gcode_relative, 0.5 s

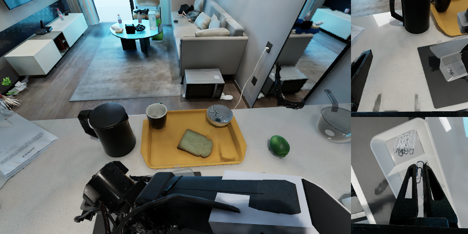R 258 159 113, 16 39 -91, 97 -22 7, 7. L 148 322 285, 96 -7 -26, -10 -99 -8, 101. Camera 170 37 573, 68 -1 -74, 0 -100 0

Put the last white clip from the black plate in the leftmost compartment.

T1 G91 G1 X-2.9 Y18.9 Z-47.2 A0.9 B-0.4 C-0.6 S0.0
